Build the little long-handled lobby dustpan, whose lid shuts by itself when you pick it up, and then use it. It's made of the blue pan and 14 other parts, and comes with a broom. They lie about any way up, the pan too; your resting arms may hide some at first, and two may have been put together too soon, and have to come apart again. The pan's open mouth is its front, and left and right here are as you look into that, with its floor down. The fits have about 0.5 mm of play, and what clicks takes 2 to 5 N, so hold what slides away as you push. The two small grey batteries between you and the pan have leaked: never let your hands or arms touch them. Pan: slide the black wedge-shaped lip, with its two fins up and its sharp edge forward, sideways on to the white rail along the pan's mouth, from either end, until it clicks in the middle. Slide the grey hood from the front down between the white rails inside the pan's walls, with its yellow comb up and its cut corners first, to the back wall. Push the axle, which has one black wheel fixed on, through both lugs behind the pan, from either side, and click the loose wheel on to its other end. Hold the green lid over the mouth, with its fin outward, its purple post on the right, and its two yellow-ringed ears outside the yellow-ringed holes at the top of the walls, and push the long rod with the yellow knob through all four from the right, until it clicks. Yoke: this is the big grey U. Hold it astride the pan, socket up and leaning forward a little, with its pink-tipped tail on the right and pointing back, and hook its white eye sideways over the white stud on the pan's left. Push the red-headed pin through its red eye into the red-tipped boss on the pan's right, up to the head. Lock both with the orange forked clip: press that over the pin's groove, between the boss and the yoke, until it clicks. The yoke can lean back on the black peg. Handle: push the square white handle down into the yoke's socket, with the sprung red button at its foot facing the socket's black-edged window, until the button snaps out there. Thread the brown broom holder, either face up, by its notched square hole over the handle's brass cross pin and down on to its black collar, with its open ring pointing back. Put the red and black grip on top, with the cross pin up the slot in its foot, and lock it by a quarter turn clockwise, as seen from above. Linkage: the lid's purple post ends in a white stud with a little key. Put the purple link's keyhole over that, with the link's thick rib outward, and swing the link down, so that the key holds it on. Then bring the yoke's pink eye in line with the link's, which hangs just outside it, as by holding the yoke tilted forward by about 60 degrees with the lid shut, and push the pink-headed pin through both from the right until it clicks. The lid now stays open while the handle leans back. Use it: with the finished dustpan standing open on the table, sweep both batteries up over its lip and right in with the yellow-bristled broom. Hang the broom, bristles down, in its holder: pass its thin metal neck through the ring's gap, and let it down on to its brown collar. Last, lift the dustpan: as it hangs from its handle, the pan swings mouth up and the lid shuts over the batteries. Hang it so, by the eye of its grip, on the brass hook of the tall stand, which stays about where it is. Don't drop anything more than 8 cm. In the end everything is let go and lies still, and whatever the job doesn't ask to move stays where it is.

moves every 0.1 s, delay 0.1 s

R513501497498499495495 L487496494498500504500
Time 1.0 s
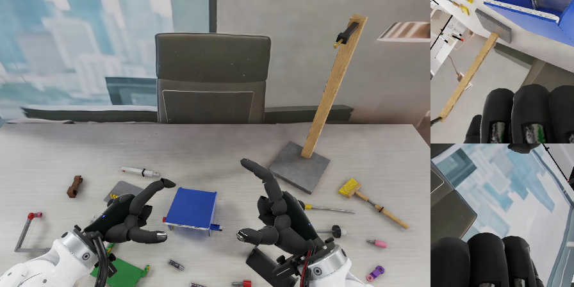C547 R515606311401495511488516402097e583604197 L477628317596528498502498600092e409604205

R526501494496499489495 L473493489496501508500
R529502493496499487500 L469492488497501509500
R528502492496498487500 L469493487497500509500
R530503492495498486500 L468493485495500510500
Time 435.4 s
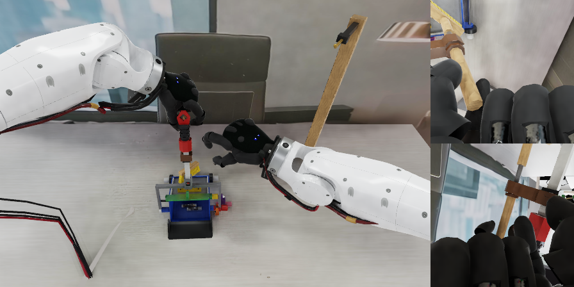C547 R503615351425566498541545421021e602573272 L486609369502596472570518569021e416549292

L492478516
L498491507
hold
hold
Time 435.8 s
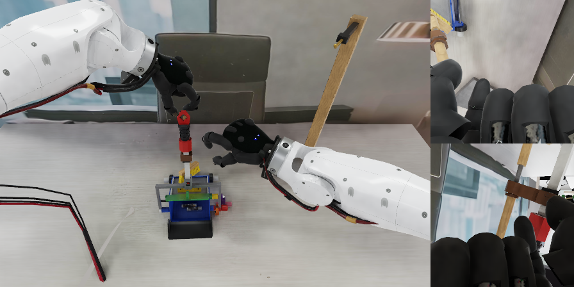C547 R503615351425566498541545421021e602573272 L483602374502596473569518570021e418546293

hold
R498497502496501505500 L488491501501500499500
R497495503491502510500 L476482502
R497496502492501509500 L475480505502499499500
R497497501492501508500 L477487493505500494500
R497495502490502510500 L477494478508501490500
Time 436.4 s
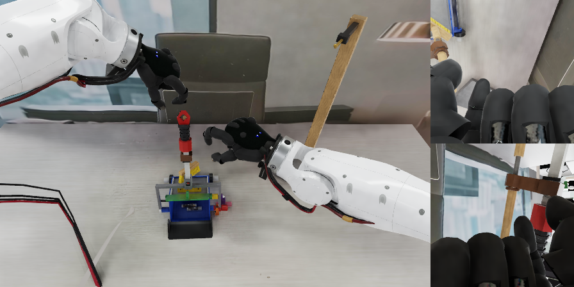C547 R502613353418556494534541415021e601574272 L476597374504597476570514570021e413544290

R497497501492502508500 L479499478506500492500
R497498500493502508500 L480501476506500491500
R497496501491502510500 L481499472509501489500
R497497501492502509500 L479502474507500491500
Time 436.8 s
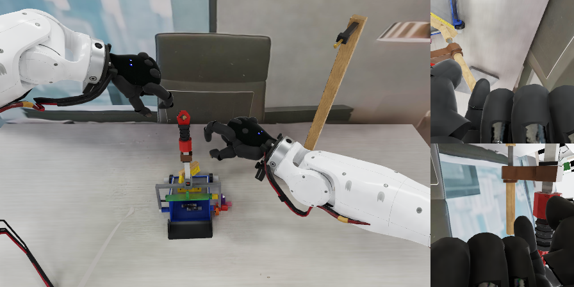C547 R501611353411544491526534410021e601576272 L469596365517598487572497570021e396547279

R497497501492502509505 L480502474507500490500
R496496501490502510505 L479500472508501489500
R497497501492501509500 L479502475506500491500
R496497500492501509500 L480502474507499491500
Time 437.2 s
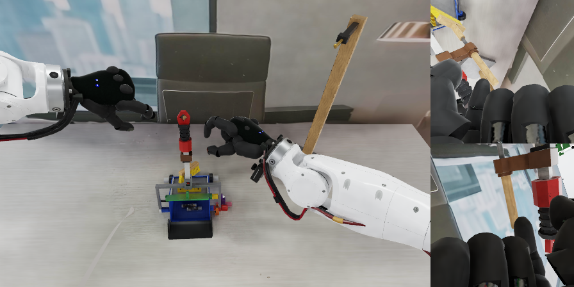C547 R501609354405530489519525405024e600578271 L461596355531595498571479568021e383550263

R497497501491502510500 L479501471509500489500
R496497500492502508500 L479503474506500491500
R496497500492502508500 L480504476505500492500
R496496500493501509500 L483502477506500492500
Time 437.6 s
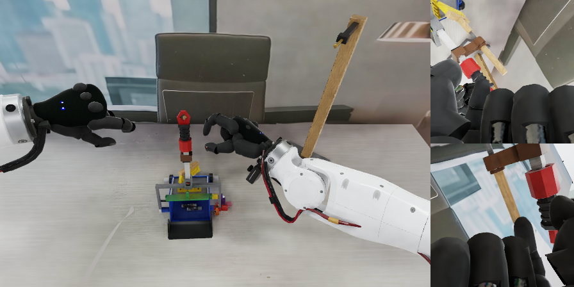C547 R500607355402516490513516402024e599580271 L454595345544589508567461564021e376550249

R496497500494501507500 L483503479505499493500
R497498500495501505500 L487503483504500494500
R497496501492502509505 L492503491502500497500
R496494501488503513505 L497503497
